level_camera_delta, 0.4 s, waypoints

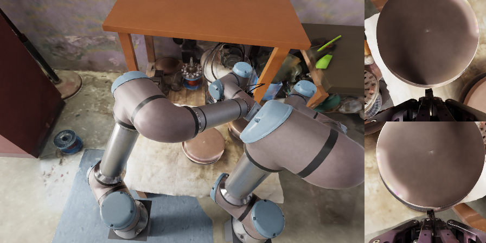R 489 848 538, -1 100 0, 39 0 92, 0. L 264 839 629, 1 100 -1, -40 0 -92, 0. Camera 951, 1 82 57, 100 -2 0

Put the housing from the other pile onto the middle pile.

R466479490501501501500 L478476488500502498501
